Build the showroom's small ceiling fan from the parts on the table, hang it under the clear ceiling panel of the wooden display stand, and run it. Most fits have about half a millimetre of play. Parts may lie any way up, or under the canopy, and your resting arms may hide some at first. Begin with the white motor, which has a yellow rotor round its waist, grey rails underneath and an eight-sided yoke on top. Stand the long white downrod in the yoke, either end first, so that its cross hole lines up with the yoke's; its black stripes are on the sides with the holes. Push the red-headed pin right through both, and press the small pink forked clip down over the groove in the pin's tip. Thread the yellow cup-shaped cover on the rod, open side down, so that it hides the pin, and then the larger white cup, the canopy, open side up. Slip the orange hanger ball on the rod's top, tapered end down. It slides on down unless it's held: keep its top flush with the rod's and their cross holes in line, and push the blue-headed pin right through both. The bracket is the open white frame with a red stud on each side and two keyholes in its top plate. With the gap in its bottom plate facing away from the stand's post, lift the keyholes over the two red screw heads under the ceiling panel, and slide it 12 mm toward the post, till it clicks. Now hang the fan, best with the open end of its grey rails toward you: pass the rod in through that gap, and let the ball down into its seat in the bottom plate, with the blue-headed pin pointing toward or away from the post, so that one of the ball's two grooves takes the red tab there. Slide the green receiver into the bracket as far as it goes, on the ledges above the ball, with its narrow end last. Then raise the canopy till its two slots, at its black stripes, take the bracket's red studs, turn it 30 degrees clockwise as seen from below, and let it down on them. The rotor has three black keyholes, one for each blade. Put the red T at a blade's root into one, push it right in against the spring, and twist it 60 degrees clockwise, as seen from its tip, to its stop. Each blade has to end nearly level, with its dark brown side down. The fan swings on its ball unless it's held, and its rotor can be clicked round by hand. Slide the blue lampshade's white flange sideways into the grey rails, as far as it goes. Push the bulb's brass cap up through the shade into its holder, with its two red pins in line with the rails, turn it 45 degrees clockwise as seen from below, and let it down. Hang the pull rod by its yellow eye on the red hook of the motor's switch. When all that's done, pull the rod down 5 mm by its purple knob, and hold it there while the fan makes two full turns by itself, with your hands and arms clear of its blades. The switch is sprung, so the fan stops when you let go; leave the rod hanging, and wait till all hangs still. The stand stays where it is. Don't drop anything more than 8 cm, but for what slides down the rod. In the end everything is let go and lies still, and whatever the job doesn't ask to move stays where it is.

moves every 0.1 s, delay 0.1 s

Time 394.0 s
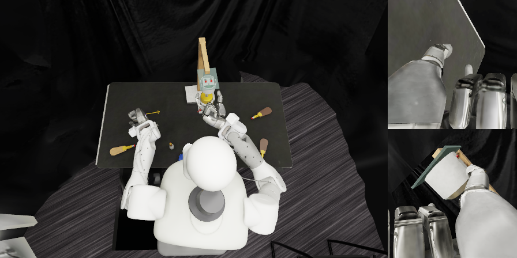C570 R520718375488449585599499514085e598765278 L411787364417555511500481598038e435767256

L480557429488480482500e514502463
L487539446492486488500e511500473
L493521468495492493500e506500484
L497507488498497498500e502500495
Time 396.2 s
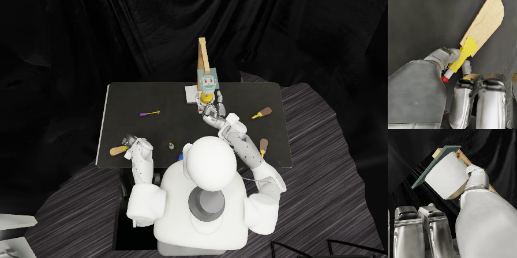C570 R520718375488449585599499514085e598765278 L403817335436574479469500595012e447770242

L500494500
L500488500
L500487500
L500487500
L499486500
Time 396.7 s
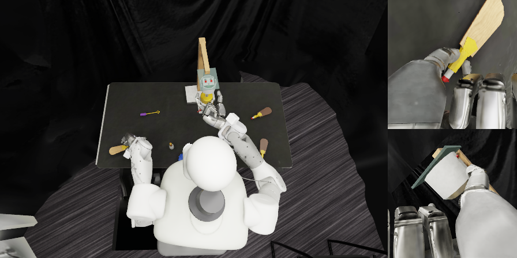C570 R520718375488449585599499514085e598765278 L403812335436574479469500595012e446769241

L499487500
L500494499
hold
hold
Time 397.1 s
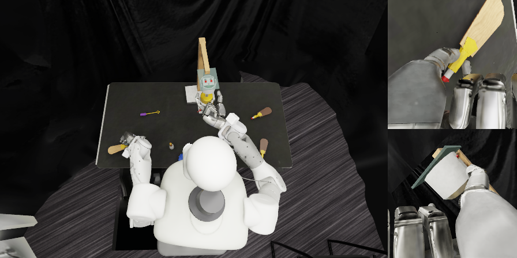C570 R520718375488449585599499514085e599765278 L403808335436574479469500595012e444769241

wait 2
R499501495502500497500e505498498
R496505480507498490500e519492492
R492510464512495483500e533485485
R491516456513493480500e538480482
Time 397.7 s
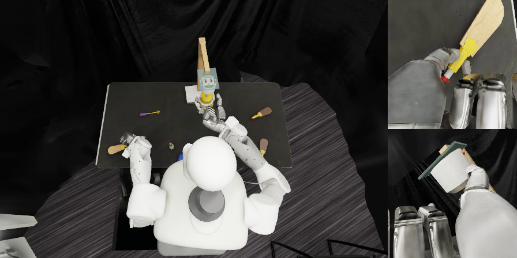C570 R519719368480444581598487516085e604762276 L403808335436574479469500595012e444769241

R493518457510492483500e534479482
R496514471506494489500e522485487
R499506490502498496500e508494495
hold
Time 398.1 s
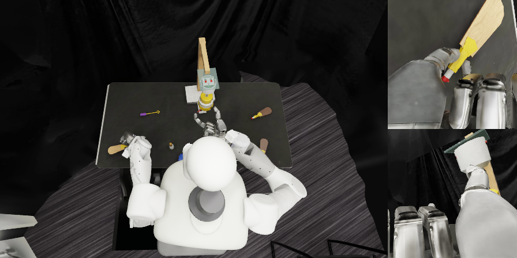C570 R516725353461440570591465521085e616755270 L403808335436574479469500595012e444769241

hold
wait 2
R516509516503505493500e507493500
R559526549508516478500e520476499
R597530568511523468500e528465496
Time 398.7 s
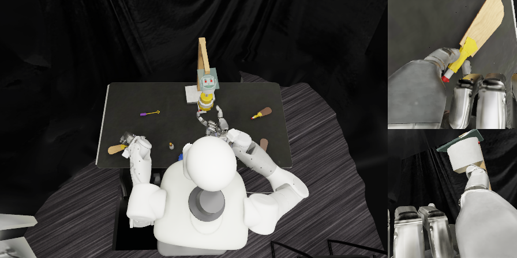C570 R523730360460441570589455513085e618753270 L403808335436574479469500595012e444769241

R586518550508519474500e521472495
R537505519503508489500e509488497
R506501503
R500500500
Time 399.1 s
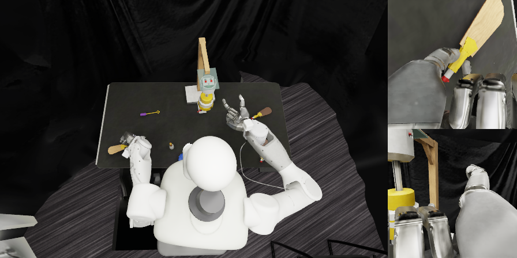C570 R549736378459446573573432490085e626743269 L403808335436574479469500595012e444769241

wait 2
L501497504501501502492e499500502
L503488515502505507492e497500505
L507475530505510514492e493500511
L514462542509514520492e490499514
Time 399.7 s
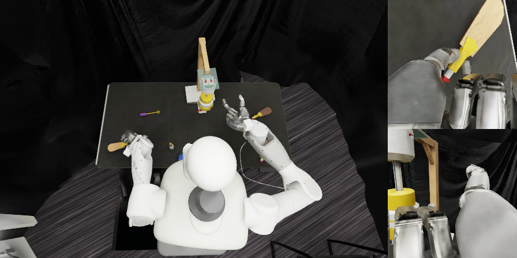C570 R549736378459446573573432490085e626743269 L404805339429569485475496597012e443769243

L523449549512517524492e488499518
L536438554515520528492e487498521
L550430553518523531492e485496523
L564425546520526533492e483494523
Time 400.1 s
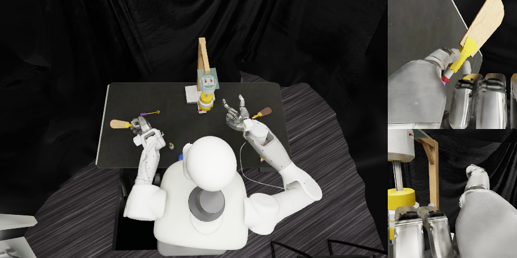C570 R549736378459446573573432490085e626743269 L417781361408535518509474596012e438768251

L578424534522528534492e483493523
L589429519523528533492e483491523
L595438503524529531492e483490523
L596450488523529529492e484489521
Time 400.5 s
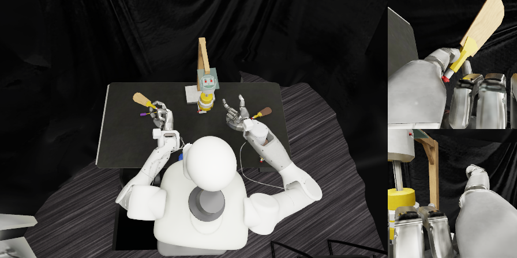C570 R549736378459446573573432490085e626743269 L453750374423475558563465569012e430765260

L591465475522528527492e485488519
L581478466520526524492e486488517
L568489463516522521492e488489514
L553497465513518517492e490491511
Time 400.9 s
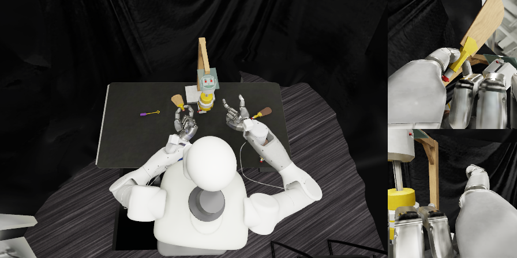C570 R549736378459446573573432490085e626743269 L491737363469432566595483527012e424760268

L536501472509514512492e493493507
L519501484505508507492e496496504
L507500494502503502492e499498502
hold
